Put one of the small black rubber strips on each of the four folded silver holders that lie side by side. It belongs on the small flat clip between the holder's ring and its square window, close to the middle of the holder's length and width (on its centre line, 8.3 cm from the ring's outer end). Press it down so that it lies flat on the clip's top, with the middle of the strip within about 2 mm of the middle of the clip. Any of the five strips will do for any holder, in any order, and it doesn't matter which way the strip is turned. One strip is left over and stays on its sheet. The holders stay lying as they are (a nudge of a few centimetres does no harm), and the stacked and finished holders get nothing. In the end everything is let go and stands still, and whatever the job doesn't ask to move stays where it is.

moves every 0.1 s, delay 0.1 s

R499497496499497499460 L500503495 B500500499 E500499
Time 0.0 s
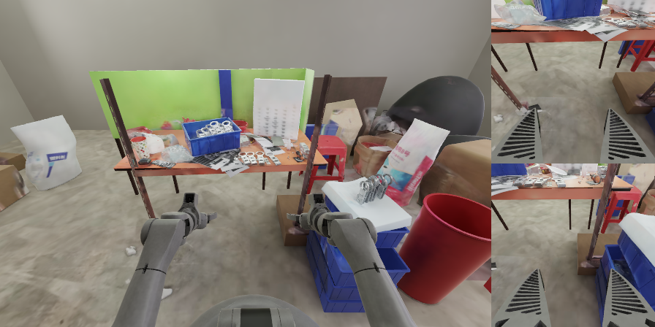C530 R559658414504563578600496497119e552601265 L447658412501568573600502496119e438601265 E500530

R498494492497494497460 L500506490498500500500
R497493489497493496460 L500507487
R498491490497493496460 L500508486497500500500
R499492490497494496460 L500509486
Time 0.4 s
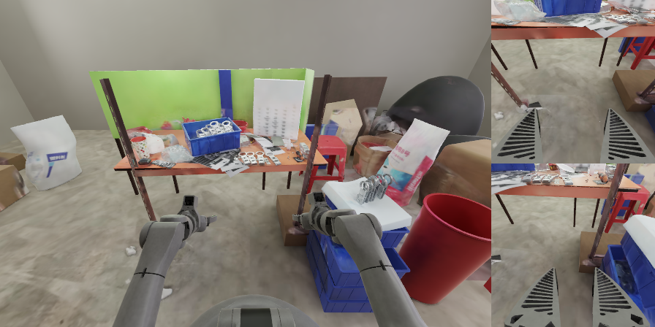C530 R558657411501565576600493505055e556601264 L447660409501570572600502496119e438601263 E500530

R500492490497494496469 L500508487498500500500
R498491490497493496484 L500509486497500500500
R499491490497493496494 L500509485
R499491491497493496500 L500508486498500500500
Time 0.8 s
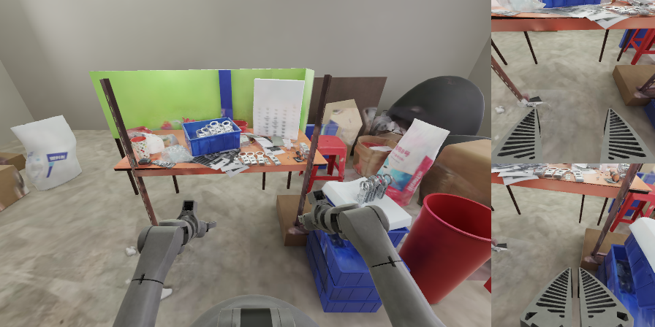C530 R557654406497569572598489515011e562601265 L447663404501572570600502496119e438602260 E500530

R498491491497493497500 L500508486497500500500
R498491491497493497500 L500508486
R498491491497493496500 L500508486498500500500
R498491490497493496500 L500509486497500500500
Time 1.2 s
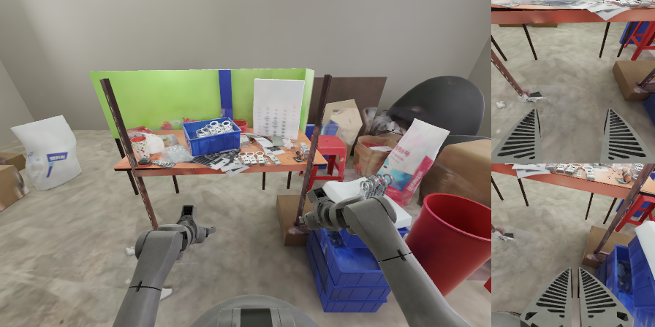C530 R556652402493572569596485525011e569600266 L447666398501574567600502496119e438602257 E500530

R498490490497493496500 L500508486
R498491491497494497500 L500508486498500500500
R498491491497494497500 L500509486498500500500
R497491491497493496500 L500508486497500500500
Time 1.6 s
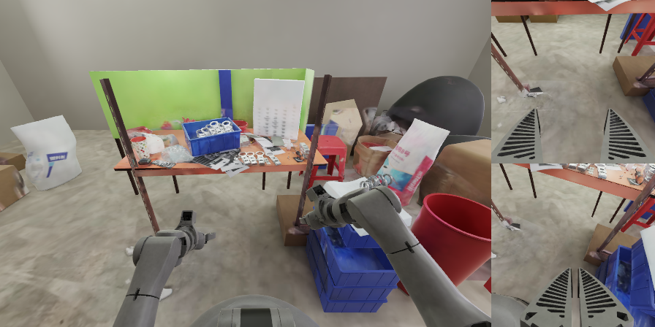C530 R554649398490576565592483534011e577598269 L447669393501576565600502496119e438602254 E500530

R498491490497493496500 L500509485
R502490491497494495500 L500508486498500500500
R507489493497495494500e550469522 L500508487497500500500
R509488493497494493500e542469521 L500507487
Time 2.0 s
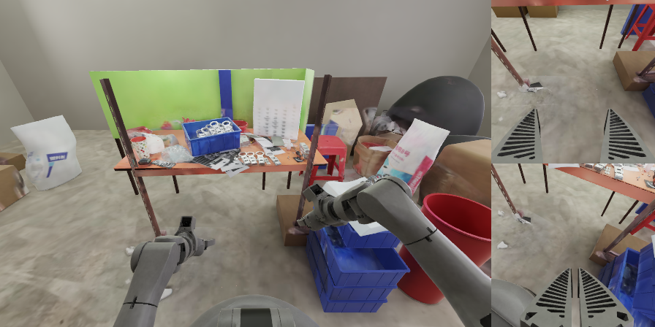C530 R550647392486579560588482544011e590593272 L447673388501578563600502496119e438603251 E500530

R511486496498494494500 L501508486498500500500
R507486497498494495500 L501509486497500500500
R500489492497493496500 L500508486
R504488495498494495500 L500507487498500500500
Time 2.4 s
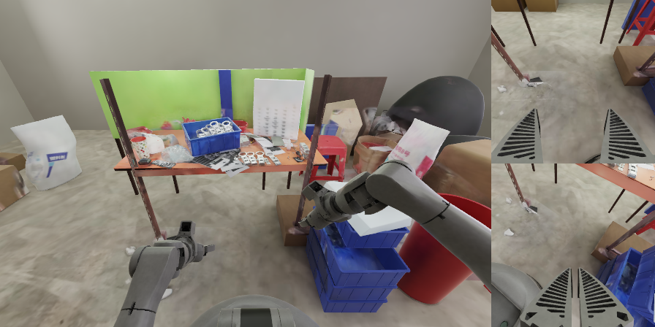C530 R550644388485583554582480554011e602583279 L447676383501580560600501496119e438603249 E500530

R503488495498494496500 L500508486498500500500
R502488494498494496500 L500508486497500500500
R500488492498493496500 L500509485
R501487494498493496500 L500508486498500500500
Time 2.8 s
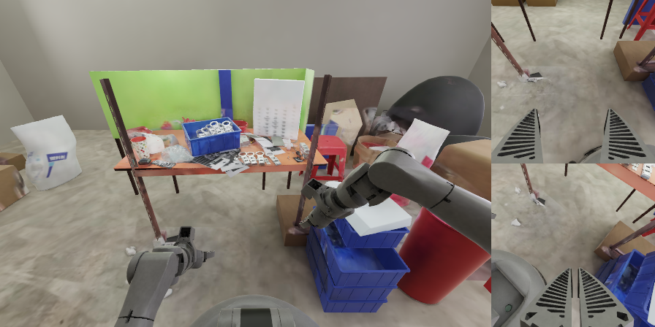C530 R550641384485586549576478562011e608575284 L447679378501582558600501496119e438603246 E500530

R501488494498494496500 L500508487498500500500
R501488494498494496500 L500507487498500500500
R501487494498494496500 L500508486497500500500
R500487494498493497500 L500508485
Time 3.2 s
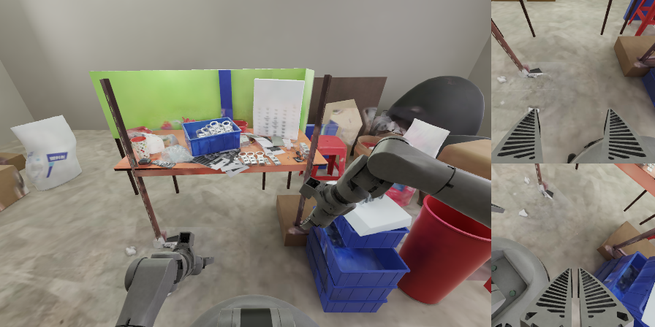C530 R549639379485589543567478570011e612566289 L447682373501584555600501496119e438603243 E500530

R499486495498493497500 L500508486497500500500
R499487496499494497500 L500508487
R499486495499494497500 L500507487498500500500
R499488492498493496500 L500508486498500500500
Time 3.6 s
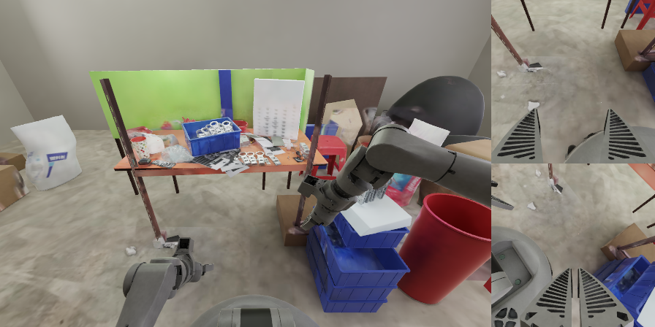C530 R548636375484591539560478577011e614559292 L447685368501585552600501496119e438603241 E500530

R500487494498493496500 L500508487498500500500
R500485496499493496500 L500508486497500500500
R499486496499494497500 L500507487
R499487496498494497500 L500507486498500500500
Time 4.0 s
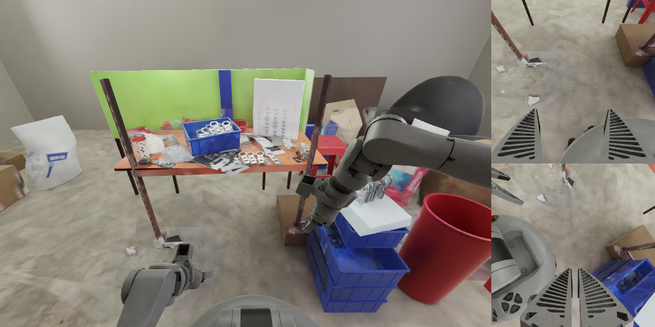C530 R547633370485593533551479583011e616551296 L447688363501587550600501496119e438602238 E500530

R499488494498494496500e501476511 L500508486498500500500
R498487494498493496500 L500508487498500500500
R495483498499493497500 L500508487497500500500
R494486497499493498500 L500507487
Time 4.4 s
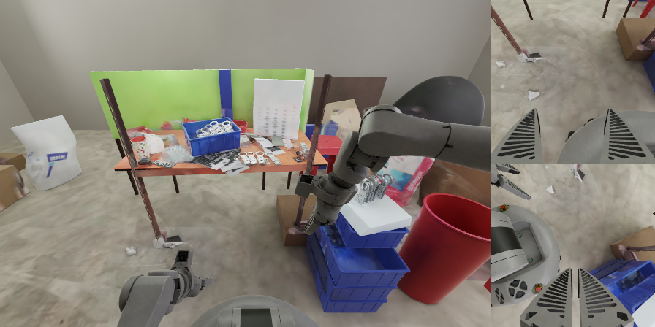C530 R547631366487595527543481588011e616544299 L447691358501588547600501496119e438602236 E500530

R496489493498493497500e499477508 L500508486498500500500
R496489493498493497500e499474509 L500508486498500500500
R494483497499493498500 L500507487498500500500
R495485497499493497500 L500507487498500500500
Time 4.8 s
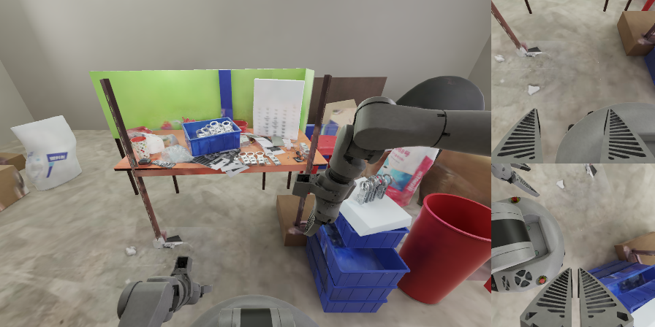C530 R546628362489597521534483593011e615536302 L447694353501590544600501496119e438602234 E500530

R495489494498493497500 L500507487498500500500
R495490493498492497500e495475508 L500508487497500500500
R495490493498493497500e496473507 L500507487
R494485498499494498500 L500508487498500500500
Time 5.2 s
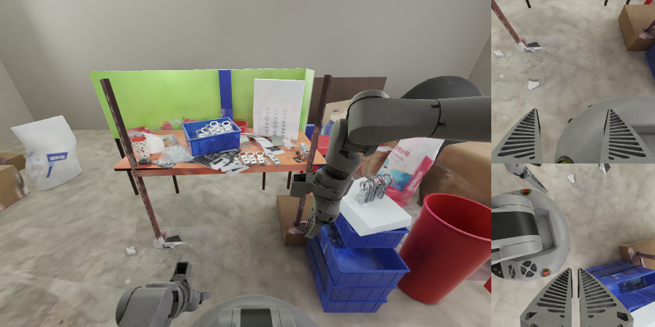C530 R545625357492598516524486596011e614529305 L447697348501591542600501496119e438602232 E500530

R495489496499494498500 L500507488
R497492496499494498500 L500506491498500500500
R496493495499495498500e495479504 L500505491
R497494497499496498500e495479504 L500504493
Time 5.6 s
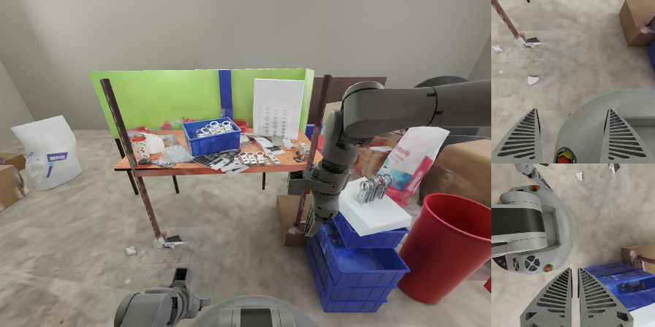C530 R544622354494599512516489598011e612523307 L447700344501592540600500496119e438601230 E500530

R496491502500496499500 L500504493499500500500
R497493499500497499500 L500504494
R498495498500497499500 L500504494499500500500
R499497496499497498500e495483502 L500504494
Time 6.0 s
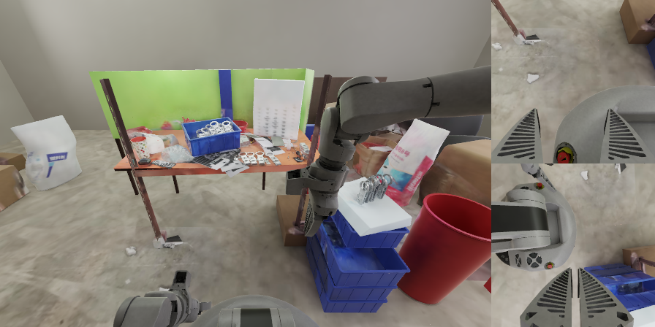C530 R543620353495599511512490599011e610517309 L447701342501592538600500496119e438601229 E500530

R499497496499497499500e495480502 L500503494498500500500
R496492502500497499500 L500503494
R497494501500497499500 L500503495
R498497497499497499500 L500503495
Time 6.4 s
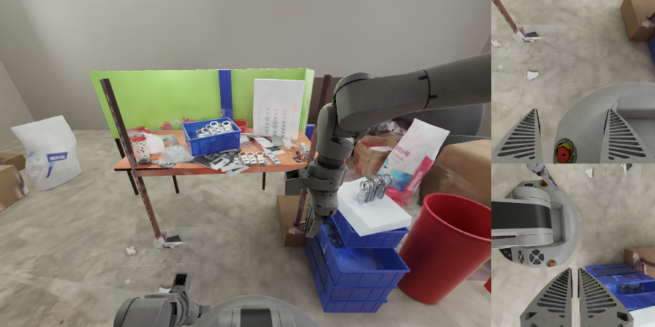C530 R543619352497600509508491599011e609512309 L447702340501593537600500496119e438601229 E500530

R499497497499497499500 L500503495
R498497497499497499500e495485501 L500503495499500500500
R498497497e494483501 L500503495
R497494501501497499500 L500504494
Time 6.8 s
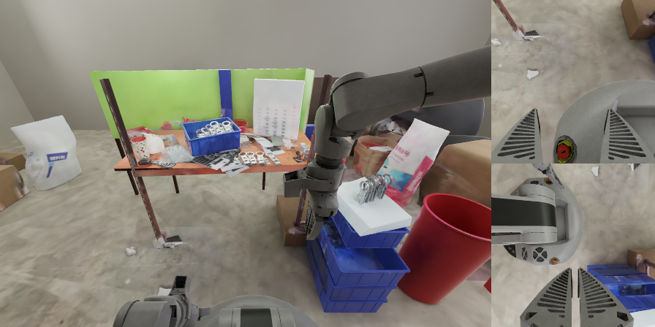C530 R543619349498600506505494600011e607509310 L447703338501593536600500496119e438601228 E500530

R498494500500497499500 L500504494499500500500
R499496497499497499500 L500503495
R500498499 L500501497
hold
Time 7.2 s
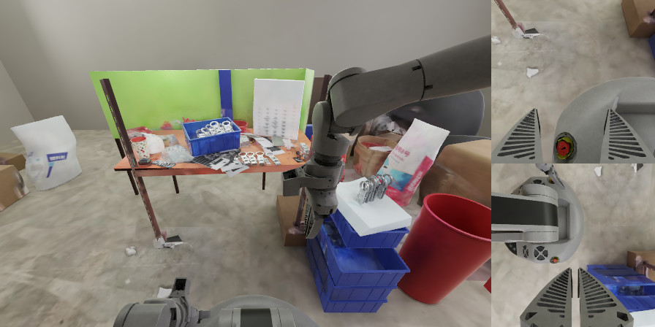C530 R542617349499600506502494600011e606505310 L447704337501593535600500496119e438601227 E500530

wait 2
B505501500
B509503500
B514504500
B518505500
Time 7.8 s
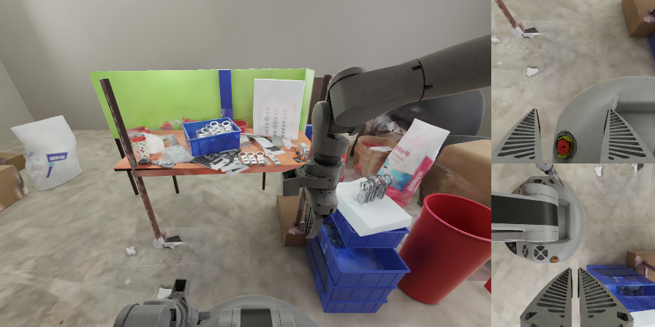C530 R542617349499600506501494600011e605505311 L447704337501594535600500496119e438601227 E500530

B520506500
B520506500
B521507500
B520507500
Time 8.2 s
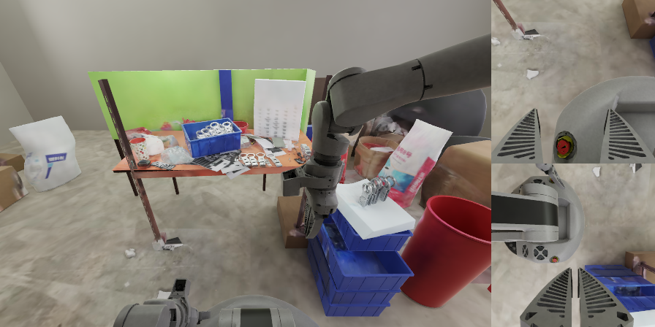C531 R544620346499600506500494600011e607507308 L448707333501594535600500497119e440603223 E500530

B521507500
B521507500
B521507500
B521507500
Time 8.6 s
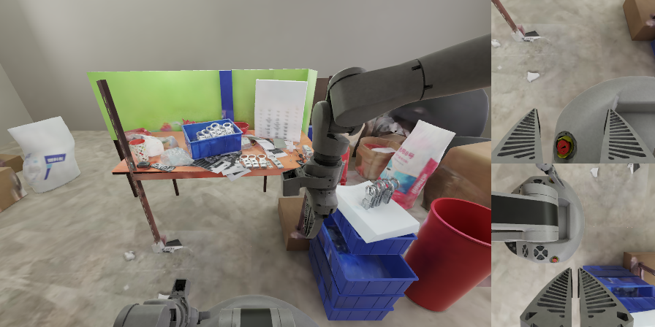C531 R543620348499600506501494600011e606508310 L447707335501594535600500496119e438603226 E500530

B520507500
B520507500
B520507500
B520507500
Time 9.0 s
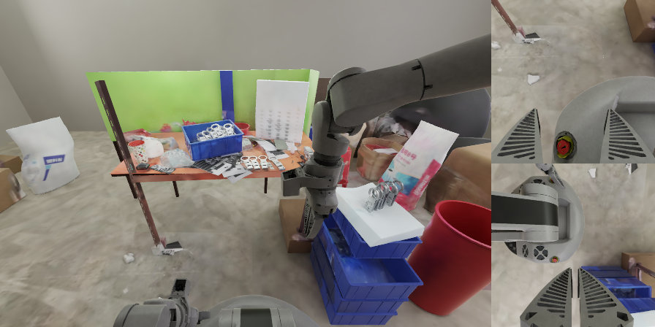C530 R545619346499600506502494600011e608507307 L450706335502594535600500495119e440602225 E500530

B521507500
B521507500
B521507500
B521507500
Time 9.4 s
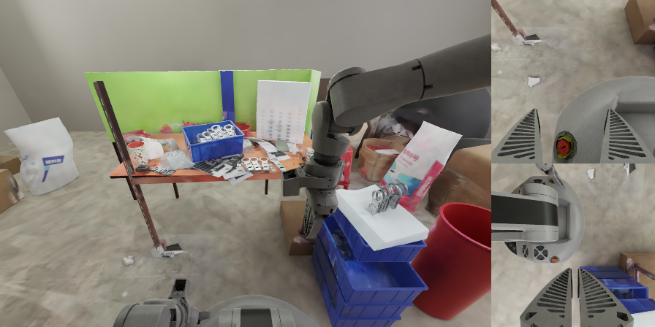C530 R545616343499600506501494600011e609504305 L450703331501594535600500496119e440599221 E500530

B521507500
B520506500
B520506500
B520506500
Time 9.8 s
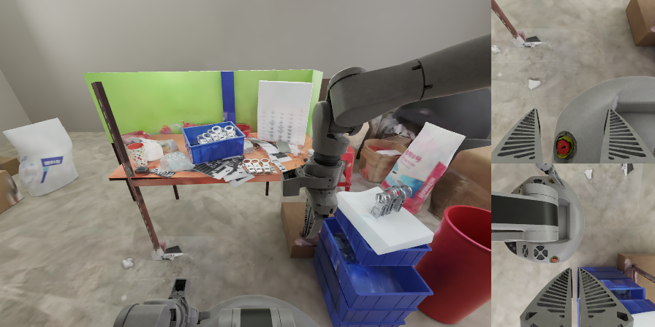C530 R543619349499600506500494600011e607507312 L448706336501594535600500497119e440603226 E500530

B520507500
B521507500
B521507500
B521507500
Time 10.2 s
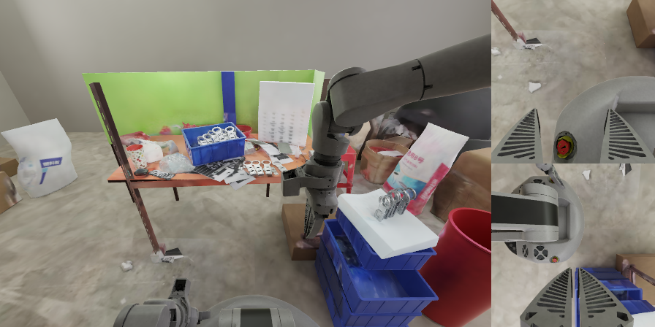C531 R545620347499600506501494600011e608508308 L450707334501594535600500496119e440603225 E500530

B521507500
B520507500
B520507500
B520507500
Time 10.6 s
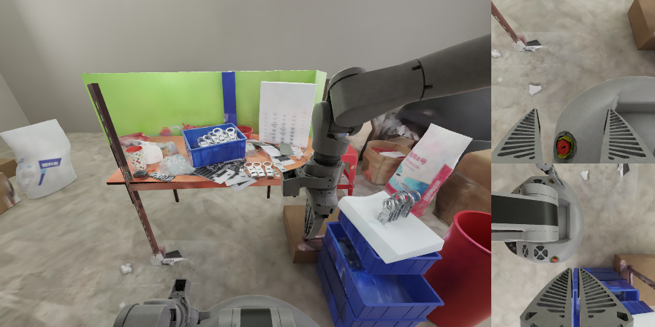C530 R545620348499600506500494600011e609508310 L450707335501594535600500497119e441604226 E500530

B520507500
B521507500
B521507500
B521507500
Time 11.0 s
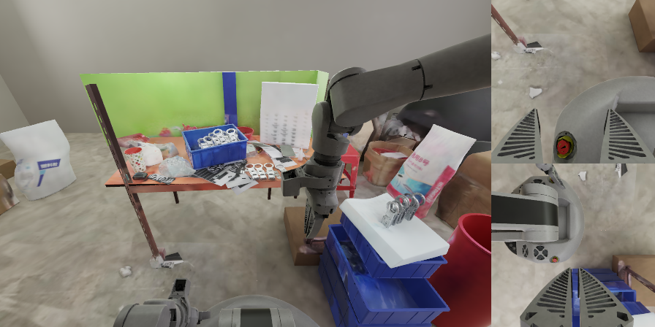C531 R543619348499600506501494600011e607507310 L448707336501594535600500496119e439603226 E500530

B521507500
B521507500
B520507500
B520507500
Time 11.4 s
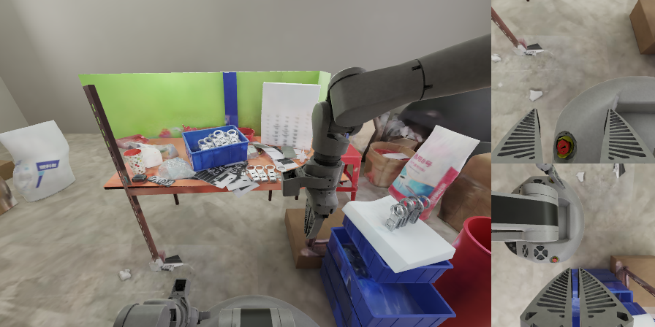C531 R542620347499600506501494600011e606507308 L447707334501594535600500496119e438603225 E500530

B520506500
B520506500
B521506500
B521507500
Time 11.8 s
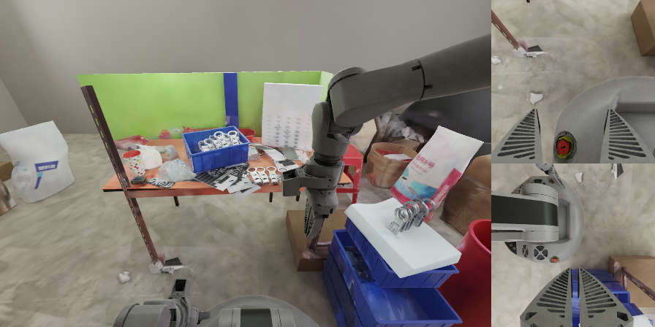C530 R541618348499600506501494600011e605506310 L446705335501594535600500497119e437601226 E500530

B521507500
B521507500
B521507500
B520507500
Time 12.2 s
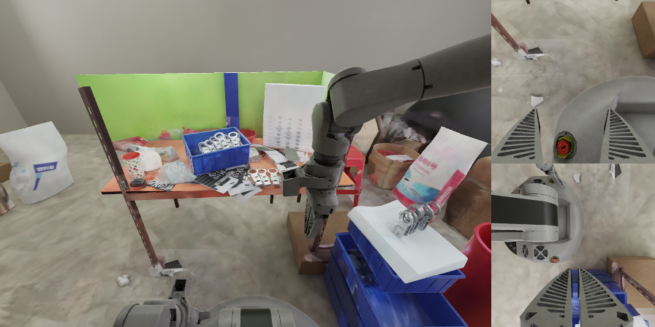C530 R542619348499600506500494600011e606507310 L447706335501594535600500497119e438602226 E500530

B520507500
B520507500
B520507500
B521507500
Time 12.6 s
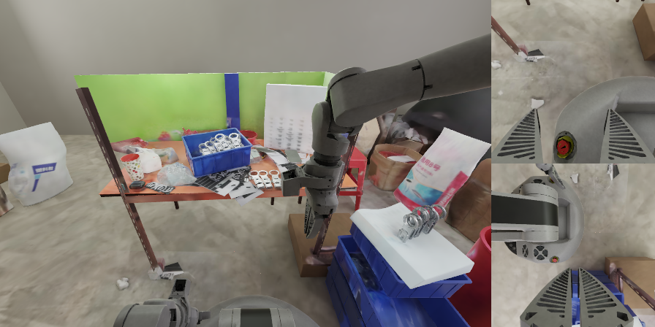C531 R545621343499600506502494600011e608509304 L450708331501594535600500495119e439605222 E500530

B521507500
B521507500
B521507500
B521507500
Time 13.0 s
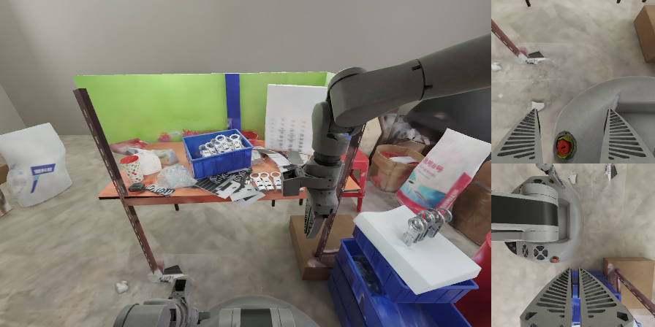C530 R545619349499600506502494600011e609507310 L450706337501594535600500496119e440602227 E500530

B520507500
B520507500
B520507500
B520506500
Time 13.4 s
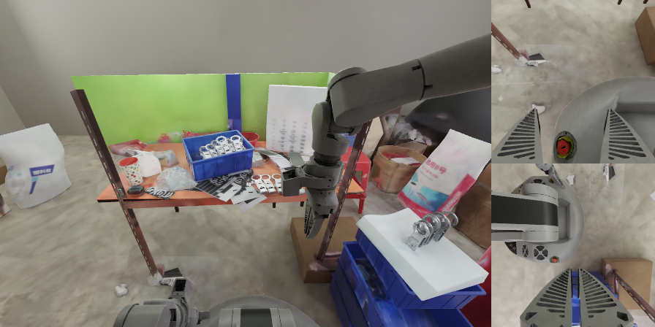C530 R542619349499600506501494600011e606507310 L447706336501594535600500496119e438602227 E500530

B521506500
B521506500
B521507500
B521507500
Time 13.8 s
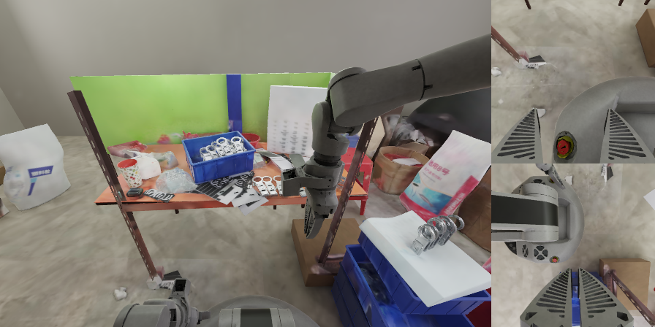C530 R544619348499600506501494600011e608507310 L449706336501594535600500496119e440602226 E500530

B521507500
B520507500
B520507500
B520507500
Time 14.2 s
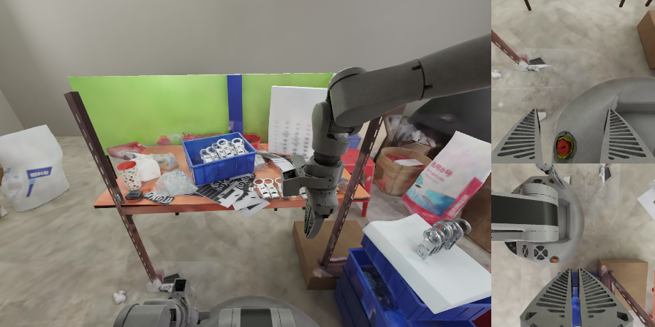C530 R542618351499600506500494600011e606506313 L447705338501594535600500497119e439602228 E500530

B520507500
B521507500
B521507500
B521507500
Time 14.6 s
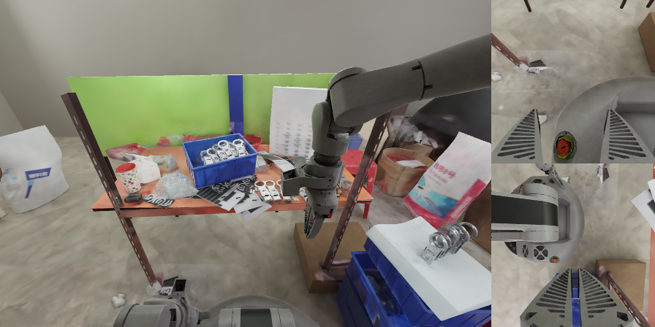C530 R545616348499600506500494600011e608504310 L449704334501594535600500497119e442600224 E500530

B521507500
B521507500
B520507500
B520507500
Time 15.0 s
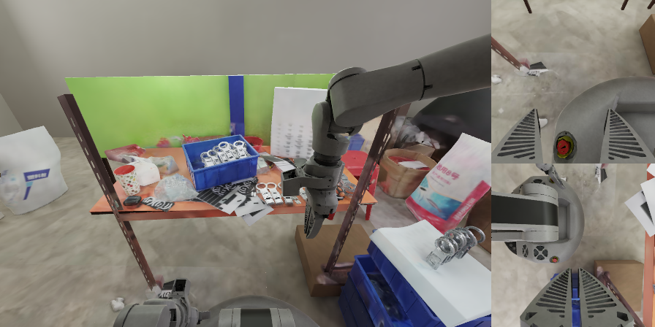C531 R541620346499600506502494600011e605508307 L446707334501594535600500496119e436604225 E500530

B520507500
B520506500
B521506500
B521506500
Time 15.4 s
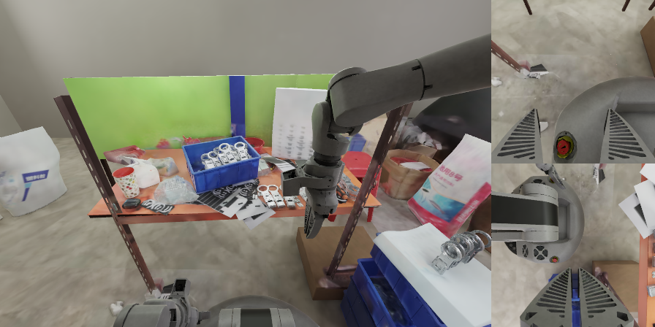C531 R542618345499600506501494600011e605506306 L446705332501594535600500496119e437602222 E500530

B521507500
B521507500
B521507500
B520507500
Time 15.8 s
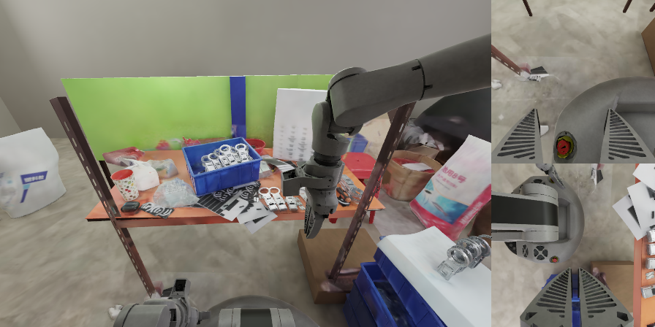C530 R543617350499600506501494600011e606505312 L448704338501594535600500496119e438600229 E500530

B520507500
B520507500
B520507500
B521507500
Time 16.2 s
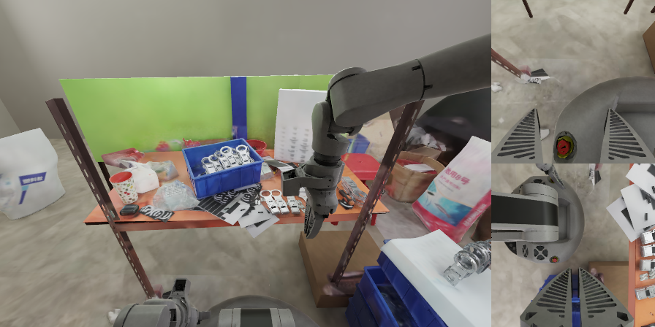C531 R543616349499600506500494600011e607504311 L448703336501594535600500497119e439599226 E500530

B521507500
B521507500
B521507500
B520507500
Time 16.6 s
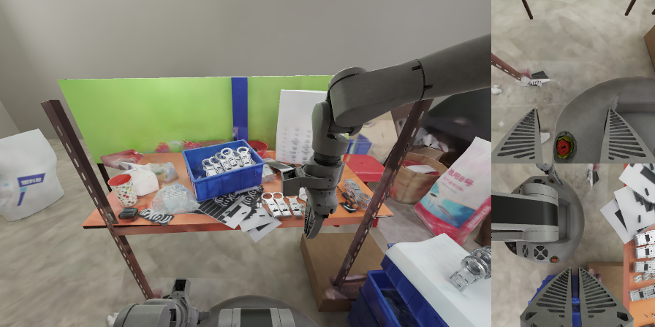C530 R542620347499600506501494600011e606508308 L447707335501594535600500496119e437603226 E500530

B520507500
B520507500
B520507500
B521506500
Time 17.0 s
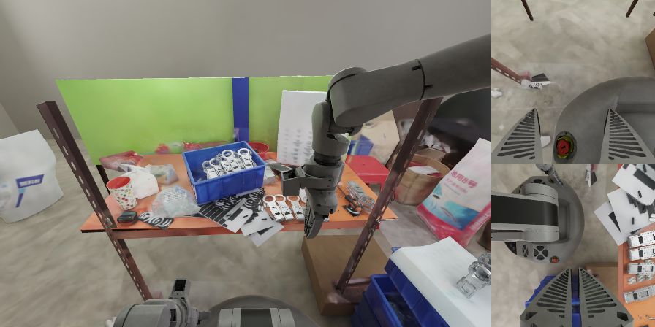C530 R544617346499600506504494600011e607505306 L449704337502594535600500493119e436601227 E500530

B521506500
B521506500
B521507500
B521507500
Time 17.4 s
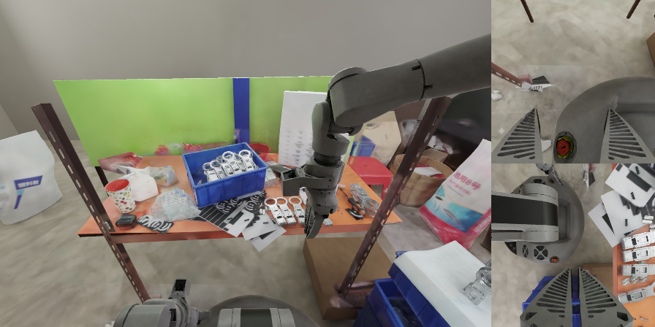C530 R544622349499600506501494600011e608510310 L449709336501594535600500496119e440605227 E500530

B520507500
B520507500
B520507500
B520507500
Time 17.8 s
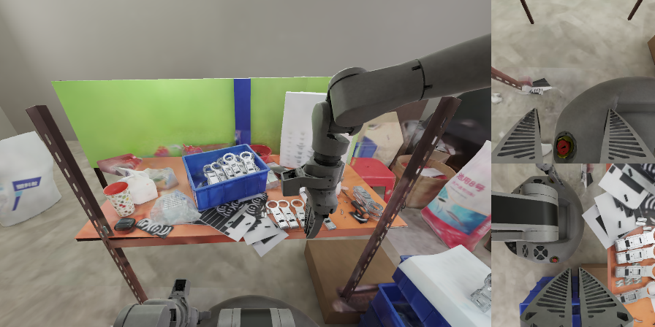C530 R546621350499600506502494600011e609509311 L450708338501594535600500496119e440604229 E500530

B521507500
B521507500
B521507500
B521507500
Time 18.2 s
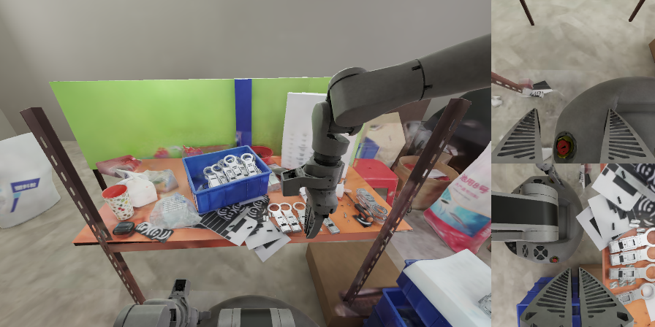C531 R543621347499600506501494600011e606509309 L447708334501594535600500496119e438604225 E500530

B521507500
B520507500
B520507500
B520507500
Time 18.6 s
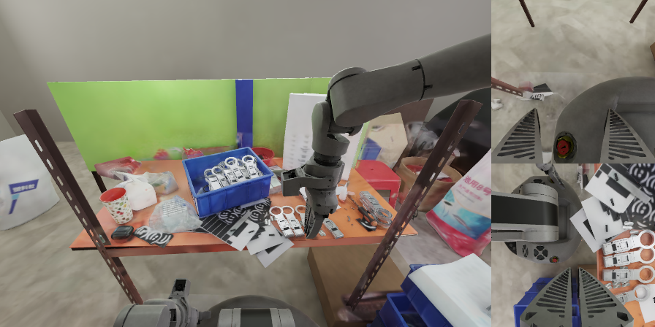C530 R543619346499600506500494600011e607507309 L448706333501594535600500497119e440602223 E500530

B520507500
B516505500
B511504500
B507502500
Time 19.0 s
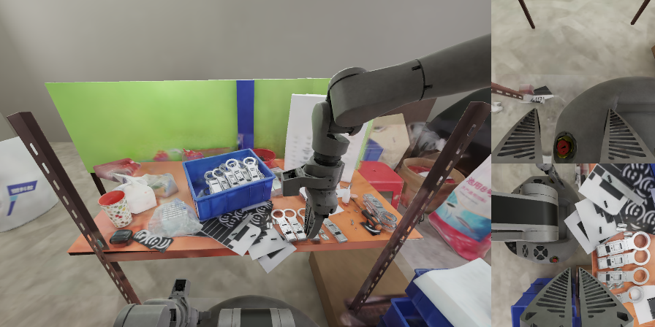C531 R544619350499600506501494600011e608507312 L449706338501594535600500496119e440602228 E500530

hold
hold
hold
hold
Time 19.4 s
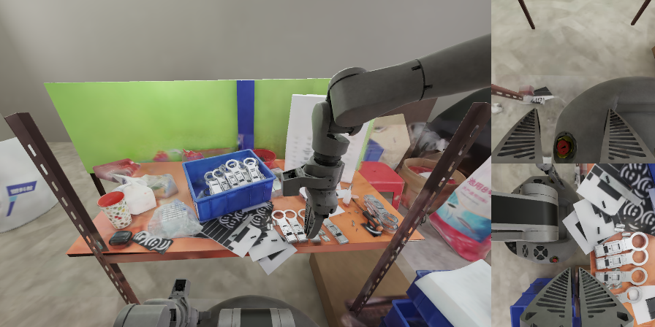C531 R544619350499600506501494600011e607507312 L449706337501594535600500496119e440602228 E500530

hold
R496505504e495501504
R486518515499499500500e481505514
R474535525498497500500e465511525
R464546532499494499500e452517530
R458549532500493500500e447521529
